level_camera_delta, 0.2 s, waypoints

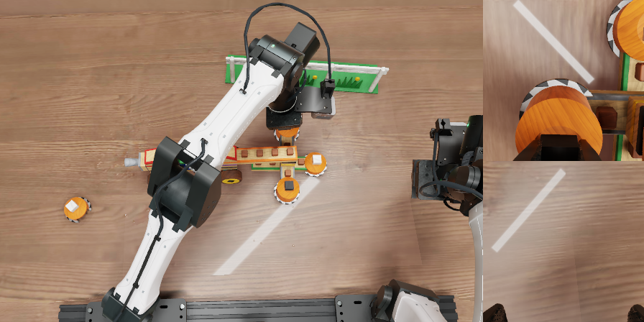R 355 735 226, 9 93 34, 100 -8 -5, 58. L 100 795 370, 25 97 -1, -2 -1 -100, 17. Camera 903, 0 94 33, 100 0 0

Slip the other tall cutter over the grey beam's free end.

R500500501500500500499 L501498500501500499483
